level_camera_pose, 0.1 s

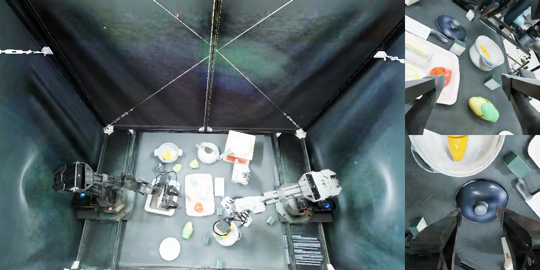R 197 1148 157, 6 100 -2, -71 6 70, 42. L -67 1122 207, 91 34 -23, 1 -59 -81, 64. Camera 1259, 3 89 45, 100 -3 0
R549787289506600498429506570042 L483781302591534477501441419064

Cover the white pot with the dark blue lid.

R555787297502600500430502571043 L483781302591534477501441419065
